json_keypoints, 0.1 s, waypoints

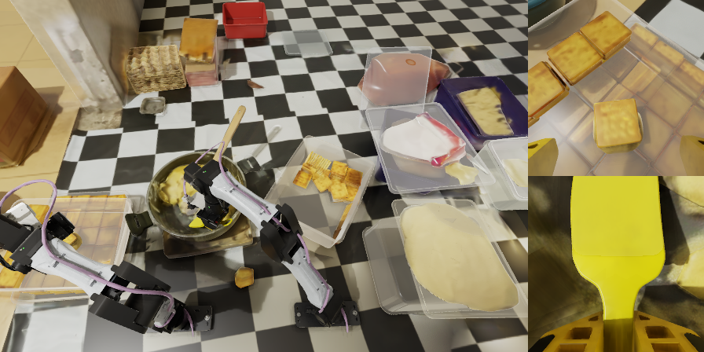R 263 119 125, -19 10 -98, 85 -48 -21, 14. L 198 568 240, 51 52 -68, 72 -70 0, 76. Camera -108 -17 967, 55 -3 -83, -3 -100 1
{"right": {"points": [285.8, 107.6, 242.2, 249.0, 127.4, 128.5, 277.8, 111.0, 121.4]}, "left": {"points": [136.5, 505.2, 322.3, 232.1, 534.3, 240.2, 162.9, 601.3, 239.9]}}

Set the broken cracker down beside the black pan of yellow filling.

{"right": {"points": [284.8, 107.0, 242.4, 244.6, 129.8, 129.5, 282.3, 108.5, 120.4]}, "left": {"points": [136.0, 505.4, 322.7, 232.1, 533.5, 240.7, 163.0, 601.2, 240.1]}}
